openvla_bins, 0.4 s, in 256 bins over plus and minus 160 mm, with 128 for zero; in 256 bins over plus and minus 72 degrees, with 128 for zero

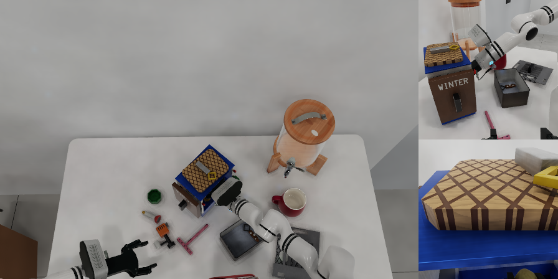R -9 147 1330, -54 -32 78, 75 -60 28, 30. L -180 336 1089, 76 -7 65, 42 82 -40, 62. Camera 1328, -1 -44 -90

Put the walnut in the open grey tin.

171 162 99 126 129 127 0 128 128 128 128 128 128 255
